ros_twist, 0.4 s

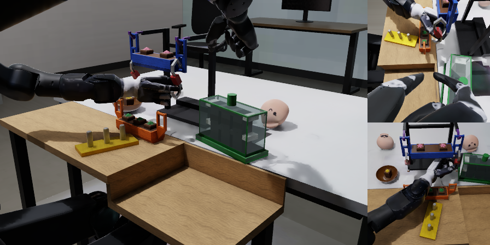R 514 -246 279, 1 70 -71, 100 -1 0, 13, tips -4 99 166, -4 132 182, -15 93 120, -33 96 122, -55 97 119. L 559 -91 150, 6 -100 1, 100 6 1, 4, tips 0 117 156, 0 146 165, 8 104 106, 27 105 107, 46 109 110. Camera -155 -801 418, 67 66 -34, 70 -72 -1

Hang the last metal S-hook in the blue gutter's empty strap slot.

right_twist: {linear: {x: 0.000, y: 0.000, z: 0.000}, angular: {x: 0.00, y: 0.00, z: 0.00}}
right_gripper: {position: 0.018}
right_thumb: {thumb_x: 0.000, thumb_y: 0.000, thumb_z: 0.000}
right_index: {index_x: 0.000, index_y: 0.000, index_z: 0.000}
right_middle: {middle_x: 0.000, middle_y: 0.000, middle_z: 0.000}
right_ring: {ring_x: 0.000, ring_y: 0.000, ring_z: 0.000}
right_little: {little_x: 0.000, little_y: 0.000, little_z: 0.000}
left_twist: {linear: {x: 0.020, y: 0.013, z: 0.000}, angular: {x: 0.00, y: 0.00, z: 0.00}}
left_gripper: {position: 0.000}
left_thumb: {thumb_x: 0.000, thumb_y: 0.000, thumb_z: 0.000}
left_index: {index_x: 0.000, index_y: 0.000, index_z: 0.000}
left_middle: {middle_x: 0.000, middle_y: 0.000, middle_z: 0.000}
left_ring: {ring_x: 0.000, ring_y: 0.000, ring_z: 0.000}
left_little: {little_x: 0.000, little_y: 0.000, little_z: 0.000}
